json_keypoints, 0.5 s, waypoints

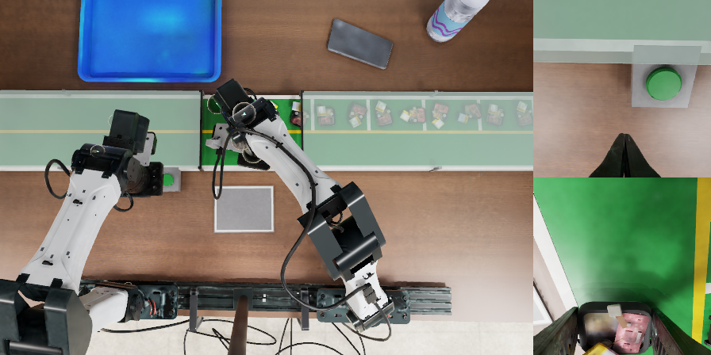R 330 -15 51, -3 -3 -100, 98 -18 -2, 42. L 249 218 91, -3 0 -100, 2 -100 0, 0. Camera 157 -17 998, 12 -2 -99, 2 -100 2
{"right": {"points": [333.8, -11.3, 170.9, 299.9, -9.9, 51.7, 360.9, -20.8, 50.4]}, "left": {"points": [252.3, 217.4, 210.9, 249.3, 207.8, 90.9, 248.9, 227.8, 91.0]}}

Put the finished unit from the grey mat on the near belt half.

{"right": {"points": [340.4, -11.9, 168.4, 313.9, -10.1, 48.6, 364.6, -17.7, 48.2]}, "left": {"points": [252.0, 217.4, 211.2, 249.5, 208.2, 91.2, 249.2, 228.2, 91.3]}}
